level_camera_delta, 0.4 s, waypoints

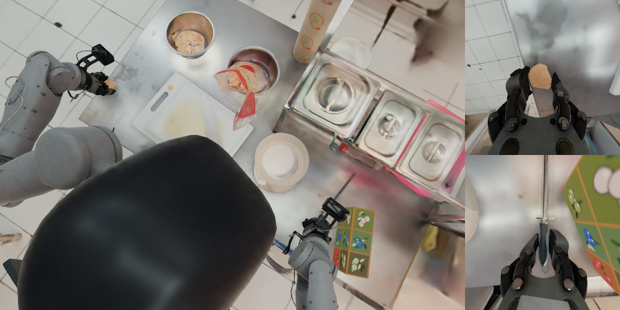R 274 960 -26, 32 86 39, 77 0 -63, 19. L -442 961 441, 22 94 25, 75 0 -66, 39. Camera 974, 0 98 20, 100 0 0

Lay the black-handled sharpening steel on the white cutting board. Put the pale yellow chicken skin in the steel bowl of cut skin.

R500496498499501501481 L500494500500500500461
